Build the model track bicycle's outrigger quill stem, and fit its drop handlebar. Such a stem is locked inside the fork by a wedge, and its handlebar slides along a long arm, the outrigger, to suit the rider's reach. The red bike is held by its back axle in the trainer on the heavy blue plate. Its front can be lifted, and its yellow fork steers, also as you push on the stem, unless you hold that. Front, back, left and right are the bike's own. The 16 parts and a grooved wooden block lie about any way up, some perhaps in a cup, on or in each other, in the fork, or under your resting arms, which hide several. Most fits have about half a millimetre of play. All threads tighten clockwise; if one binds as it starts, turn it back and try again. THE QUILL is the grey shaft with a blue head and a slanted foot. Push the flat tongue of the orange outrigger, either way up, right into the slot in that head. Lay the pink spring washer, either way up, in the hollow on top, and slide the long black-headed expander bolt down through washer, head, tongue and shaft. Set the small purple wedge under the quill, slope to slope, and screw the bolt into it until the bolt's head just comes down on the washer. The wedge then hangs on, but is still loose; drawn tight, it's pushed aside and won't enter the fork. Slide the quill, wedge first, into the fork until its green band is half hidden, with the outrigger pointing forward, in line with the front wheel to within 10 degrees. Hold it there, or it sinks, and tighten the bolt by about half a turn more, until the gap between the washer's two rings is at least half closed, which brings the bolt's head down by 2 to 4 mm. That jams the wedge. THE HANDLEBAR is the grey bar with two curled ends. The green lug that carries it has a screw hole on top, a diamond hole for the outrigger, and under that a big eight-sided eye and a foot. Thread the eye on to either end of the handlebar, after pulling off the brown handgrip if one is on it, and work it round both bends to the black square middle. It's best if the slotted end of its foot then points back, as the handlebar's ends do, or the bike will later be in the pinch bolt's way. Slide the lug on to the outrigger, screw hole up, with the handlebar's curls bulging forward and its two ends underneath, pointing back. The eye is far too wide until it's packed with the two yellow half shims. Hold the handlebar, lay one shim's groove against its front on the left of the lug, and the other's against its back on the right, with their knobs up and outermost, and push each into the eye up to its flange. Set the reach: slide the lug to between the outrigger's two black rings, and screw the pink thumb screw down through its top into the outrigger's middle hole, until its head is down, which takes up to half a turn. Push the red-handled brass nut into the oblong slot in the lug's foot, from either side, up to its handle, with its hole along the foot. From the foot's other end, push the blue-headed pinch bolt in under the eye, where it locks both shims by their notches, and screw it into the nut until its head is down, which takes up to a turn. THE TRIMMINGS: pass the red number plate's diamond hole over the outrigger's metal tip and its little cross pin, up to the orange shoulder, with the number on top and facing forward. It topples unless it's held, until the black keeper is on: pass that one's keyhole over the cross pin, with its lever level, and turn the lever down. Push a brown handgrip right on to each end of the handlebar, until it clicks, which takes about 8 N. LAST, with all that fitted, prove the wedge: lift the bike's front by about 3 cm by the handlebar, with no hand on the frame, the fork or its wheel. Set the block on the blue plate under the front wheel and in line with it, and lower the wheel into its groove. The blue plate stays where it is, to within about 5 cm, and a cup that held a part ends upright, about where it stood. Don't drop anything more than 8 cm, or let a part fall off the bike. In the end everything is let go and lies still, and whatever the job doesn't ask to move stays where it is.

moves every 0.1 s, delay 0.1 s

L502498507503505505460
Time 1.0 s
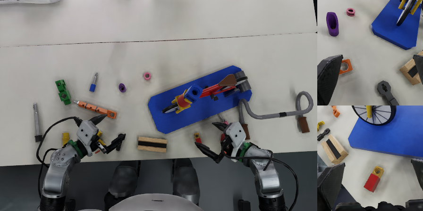C582 R535699258427552543564533569081e573672196 L469696263571541557569476432081e432677194

L503496515506510511460
L503494519508513515464
L501496519507512517483
L500495517507511517494
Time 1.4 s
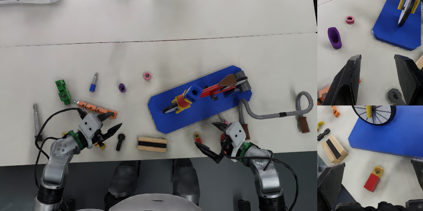C582 R535699258427552543564533569081e573672196 L471693269572545552562490423034e430675201

L499495517507510518500
L499495515507510518500
L499495515507509519500
L499495513507509519500
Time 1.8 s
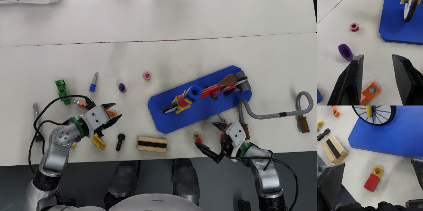C582 R535699258427552543564533569081e573672196 L472690275569555547550510414031e427671211

L498495512507508520500
L498496510507508520500
L499496509507508520500
L499497507507507520500
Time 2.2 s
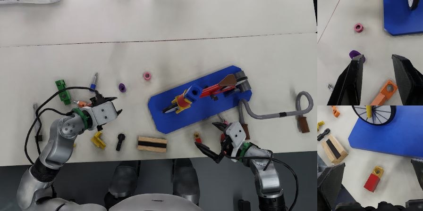C582 R535699258427552543564533569081e573672196 L472688278561566544535528410031e425665219

L498497507507507521500
L496498506507506521500
L495498506507505521500
L492500506506504522500
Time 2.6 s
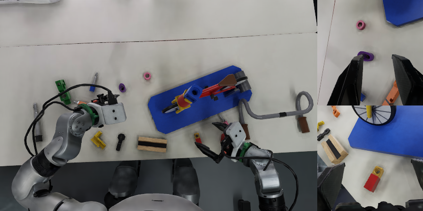C582 R535699258427552543564533569081e573672196 L473688280549576544517541410031e425659225

L490499508506503523500
L485500509506501523500
L482501510505499523500
L476501511503496523500
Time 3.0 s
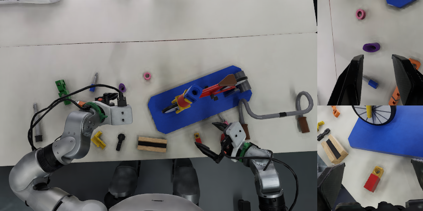C582 R535699258427552543564533569081e573672196 L471688281531583546499549413031e426654230

L473501513503493523500
L469503512501491523500
L467505512499490522500
L469509508497492522500
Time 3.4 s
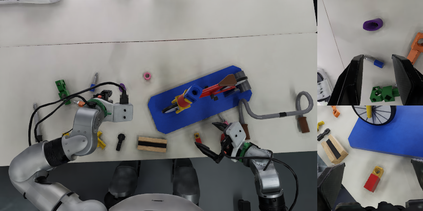C582 R535699258427552543564533569081e573672196 L464690284505588547489547412031e429650235

L470512504495493521500
L474515500493496521500
L476517497492498520500
L480516495493501518500
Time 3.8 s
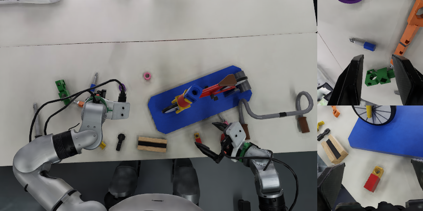C582 R535699258427552543564533569081e573672196 L455696282481591537482534408031e432648239

L483512495494502515500
L488508497495503512500
L492502502499502508500
L493500503500501507500e505492506
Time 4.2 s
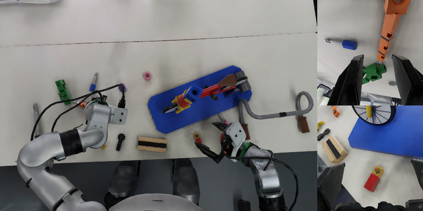C582 R535699258427552543564533569081e573672196 L450702278467590527474519405031e434649241

L493499503500501506500e505491506
L493501501499501506500
L493503500498501505500
L494500502500501505500
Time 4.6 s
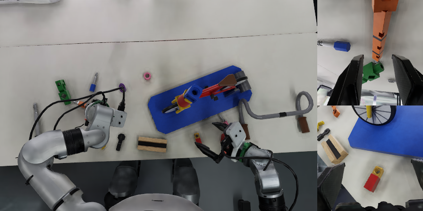C582 R535699258427552543564533569081e573672196 L448705276461589524470512405031e435648243

L494499503500501505500
L495498504501501505500
L497496507502501503500
L498494508503500502500e503493504
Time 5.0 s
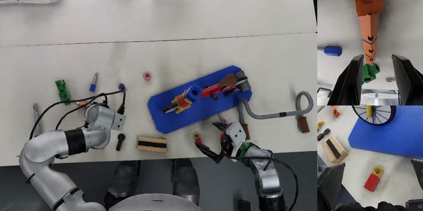C582 R535699258427552543564533569081e573672196 L447706275457588521468507406031e436648243

L499493509504500501500e503493503
L498495507503499501500
L498496506503499500500
L499495506503499500500
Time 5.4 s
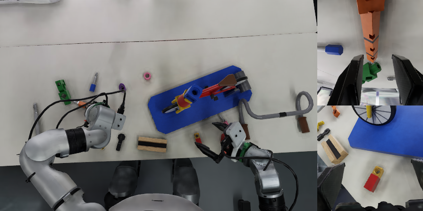C582 R535699258427552543564533569081e573672196 L447706275457587522467508406031e436647244

L500496505
L500497504
L500498502
hold
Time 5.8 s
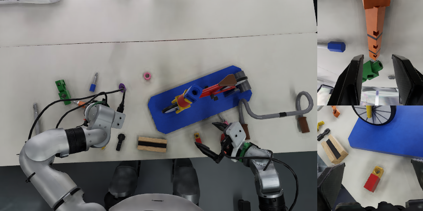C582 R535699258427552543564533569081e573672196 L446705277456587524468509406031e436646244

hold
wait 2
L496506503498499502500
L493511505497499503500
L491514505496499503500
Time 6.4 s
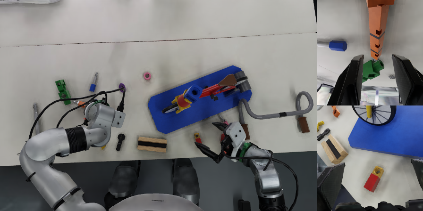C582 R535699258427552543564533569081e573672196 L446705278456586524468509406031e437647244

L493513502496499503500
L495511500497500502500
L495510500
L495510499
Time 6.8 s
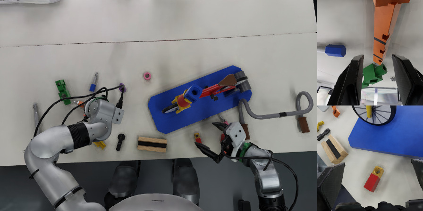C582 R535699258427552543564533569081e573672196 L444709279453586521469506405031e438649245

L496509499
L497508499
L497509499
L498507499
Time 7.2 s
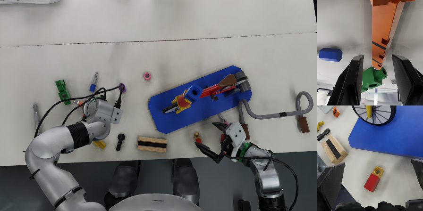C582 R535699258427552543564533569081e573672196 L442711280453586521469506405031e438650245

L499504499
L501502499
L501502498
L501502498
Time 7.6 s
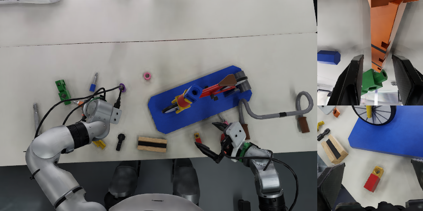C582 R535699258427552543564533569081e573672196 L442712280453586521469506405031e438651245

L501502498
L501502499
hold
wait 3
L500500500500500500470
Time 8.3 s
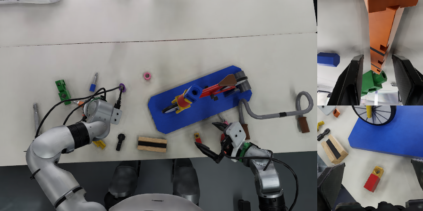C582 R535699258427552543564533569081e573672196 L442713280453586520468505405031e438651245

L500500500500500500470
L500500500500500500484
L500500500500500500484
L500500500500500500484
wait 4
L500495500
L500490500
L501480500501499499490
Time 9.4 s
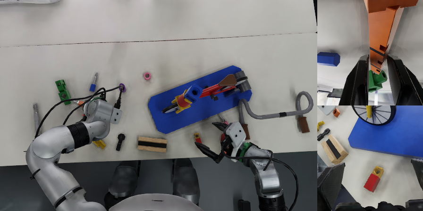C582 R535699258427552543564533569081e573672196 L442712280453586520469505405018e438650245

L502473501
L516472506503496492490
L529475510504493486490
L537476511505492481490
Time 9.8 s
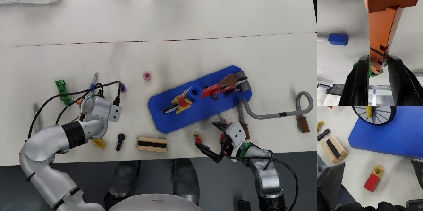C582 R535699258427552543564533569081e573672196 L444704281456588520472508404018e437645245

L539473512505492480490
L539470510504493479490
L541468508504494479490
L541466506503495478490
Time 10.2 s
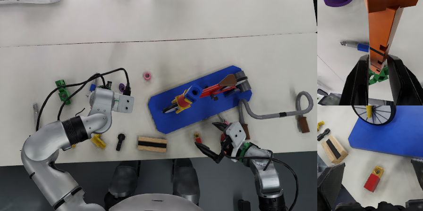C582 R535699258427552543564533569081e573672196 L458695284476595521484517403018e439643246

L543464504502497478490e507484504
L543462501501499478490e506482503
L543462498500501478490
L541465494498503478490
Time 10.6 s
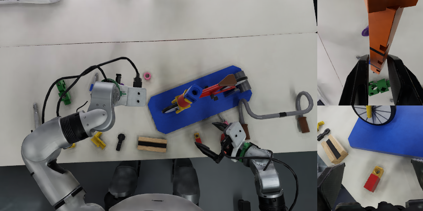C582 R535699258427552543564533569081e573672196 L472683285500598522492522403018e441638248

L541464492498505478490
L536468490496505478490
L532472488495504479490
L527477487493502479490e498498499
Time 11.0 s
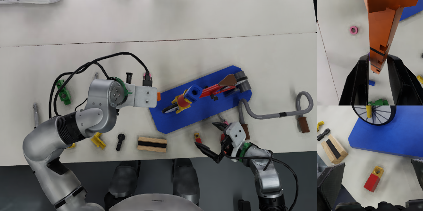C582 R535699258427552543564533569081e573672196 L485673282526595516493519402018e442637248

L524480486492501479490e497500498
L520483485490500480490
L519484486490500480490
L517484486489499481490
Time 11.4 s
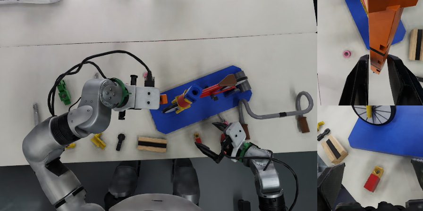C582 R535699258427552543564533569081e573672196 L493668277548588506495509401018e441638248

L517484485489499481490
L516484485488499481490
L516484485488499482490
L516483485487500483490
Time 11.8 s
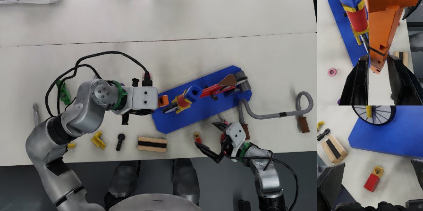C582 R535699258427552543564533569081e573672196 L499664272566575494498495400018e441643248

L516484485486500483490
L516485486486501483490
L516485487485502484490
L517485488485503485490
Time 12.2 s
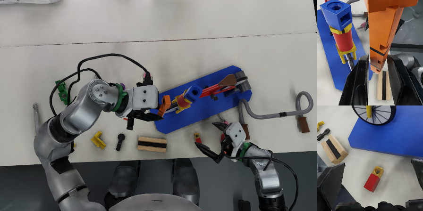C582 R535699258427552543564533569081e573672196 L505660267579559483495478403018e442648248

L518486488485503485490
L519488489485504486490
L520488489484505486490
L521490491485505487490
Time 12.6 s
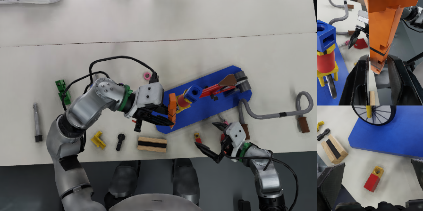C582 R535699258427552543564533569081e573672196 L512656263587540470487461409018e447653250

L519493492486504489490
L515494494489504491490
L512495495492503493490
L511495496494503494490
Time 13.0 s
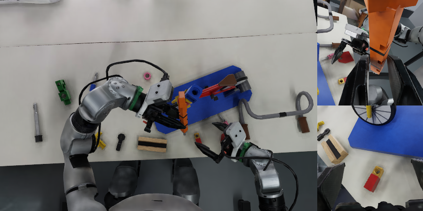C582 R535699258427552543564533569081e573672196 L518655261589523461478449417018e452658251

L510495495495503495490e505500501
L509496496495503496490e504500501
L508497494495503497490
L509497494496503496490
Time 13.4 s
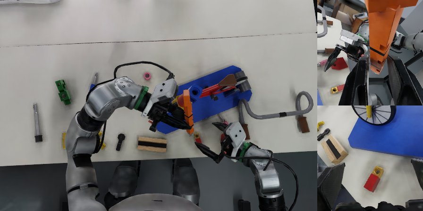C582 R535699258427552543564533569081e573672196 L522655261590516459474444421018e454659251

L508496494497503496490
L505497496498502497490
L502497497
L501497497
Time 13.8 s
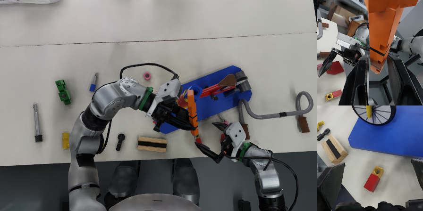C582 R535699258427552543564533569081e573672196 L524654260590512457471442424018e456660251

L501497496
L501497496
L501497496
L501498496
